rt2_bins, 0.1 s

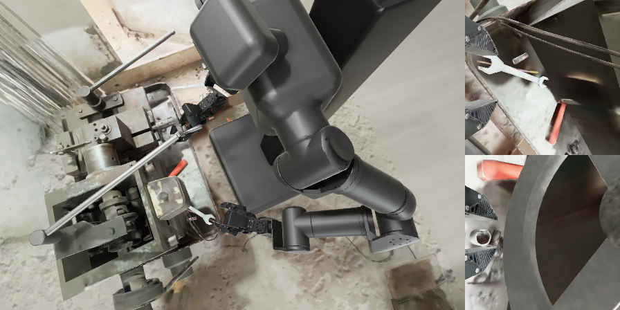R 289 -157 62, 84 14 -53, 17 -98 3, 38. L 233 231 120, 56 -44 -70, -60 -80 2, 60. Camera 196 272 1164, -9 -22 -97, -92 38 0

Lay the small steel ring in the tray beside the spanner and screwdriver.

0 128 128 128 128 128 128 165 127 129 129 128 128 128 113
